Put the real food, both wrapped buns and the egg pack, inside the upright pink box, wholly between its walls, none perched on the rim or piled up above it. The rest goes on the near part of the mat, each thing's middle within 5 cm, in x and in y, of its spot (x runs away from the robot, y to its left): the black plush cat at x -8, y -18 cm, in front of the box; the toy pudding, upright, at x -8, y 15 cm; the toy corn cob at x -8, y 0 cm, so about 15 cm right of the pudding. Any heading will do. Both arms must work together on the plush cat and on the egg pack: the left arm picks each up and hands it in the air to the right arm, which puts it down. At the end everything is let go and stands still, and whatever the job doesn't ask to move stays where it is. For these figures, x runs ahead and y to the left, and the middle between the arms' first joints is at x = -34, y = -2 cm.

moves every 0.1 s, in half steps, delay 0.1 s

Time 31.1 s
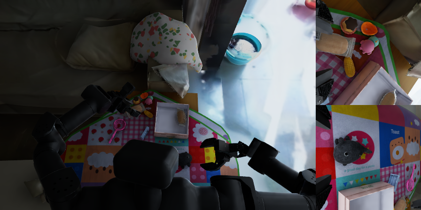C564 R556805327429570505507500600083e626702267 L475809398545585526561492421065e405719321

L486514503504506504500
L488514503504506504500
L488512505504504504500
L490510503504504504500
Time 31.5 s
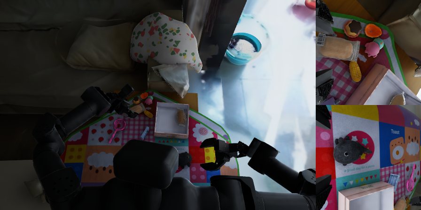C564 R556805327429570505507500600083e626702267 L472812398543586526558496419065e404719320

L490510503504504504500
L492510503504506502500
L492508503504504502500
L494504503
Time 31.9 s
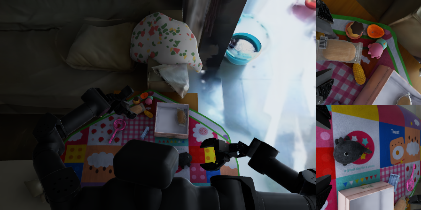C564 R556805327429570505507500600083e626702267 L470815399542587527555499417065e404719320

hold
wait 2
L509520507
L519540514
L525546510
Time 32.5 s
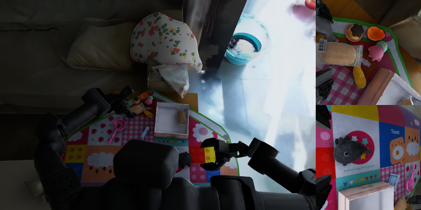C564 R556805327429570505507500600083e626702267 L470817401542587528555501417065e406720321

L523542508
L517536507
L518534506
L512520503500500500460
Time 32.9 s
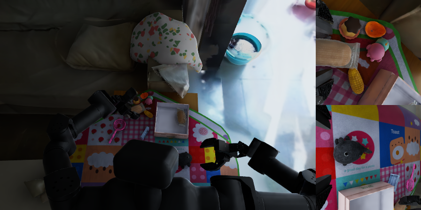C564 R556805327429570505507500600083e626702267 L474824403542587528555500417065e414724322

L506508501500500500460
L502500500500500500460
L500500500500500500460
L500500498500500500460
